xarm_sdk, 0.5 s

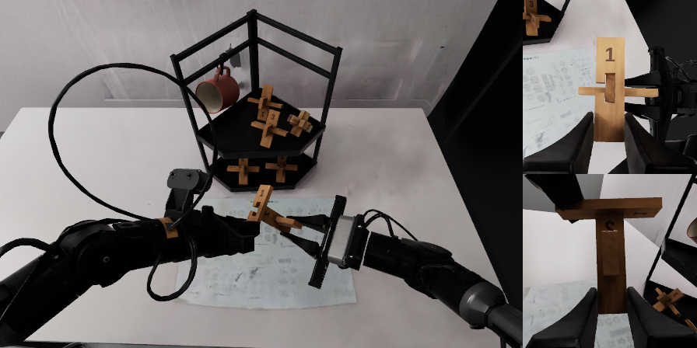R 236 -44 215, 40 90 -19, 90 -34 26, 24. L 210 35 273, 42 -69 -59, -41 -72 56, 24. Camera 10 2 715, 57 2 -82, 2 -100 -1
right.set_servo_cartesian([236.0, -43.6, 214.9, 125.9, -71.5, 121.8])
right.set_gripper_position(205)
left.set_servo_cartesian([210.5, 34.6, 273.1, 136.4, -35.9, -0.5])
left.set_gripper_position(206)

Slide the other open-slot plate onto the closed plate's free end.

right.set_servo_cartesian([236.0, -43.5, 214.3, 126.0, -71.5, 121.7])
right.set_gripper_position(104)
left.set_servo_cartesian([209.9, 25.1, 258.5, 136.7, -35.6, -0.9])
left.set_gripper_position(103)
